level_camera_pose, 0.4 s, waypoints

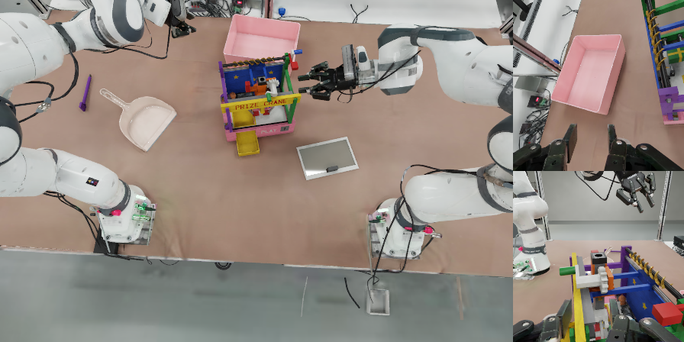R 158 783 578, -96 29 3, 3 -2 100, 42. L -213 700 752, 45 79 42, 15 39 -91, 34. Camera 1090, 1 95 32, 100 -1 0
R539696395404529503503498600042 L447675438545579542515539409034

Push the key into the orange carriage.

L410693448541579546549524416034
